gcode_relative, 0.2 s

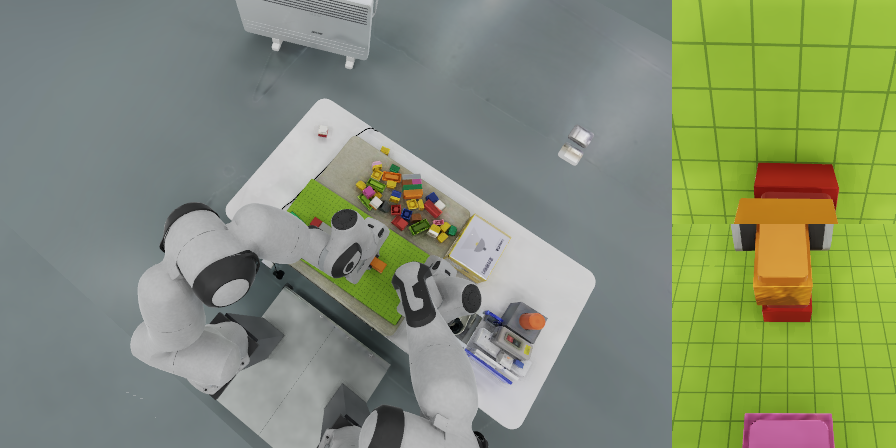R 501 -97 108, -3 40 -91, 100 6 0, 31. L 490 40 88, 3 -40 -91, 100 7 0, 31. Camera 257 8 1267, 21 16 -96, 61 -79 0

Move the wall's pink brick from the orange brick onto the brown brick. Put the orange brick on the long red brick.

T1 G91 G1 X0.0 Y0.0 Z0.0 A0.0 B0.0 C0.0 S0.0
T2 G91 G1 X1.0 Y-1.0 Z0.6 A-0.1 B-0.1 C-3.7 S0.0
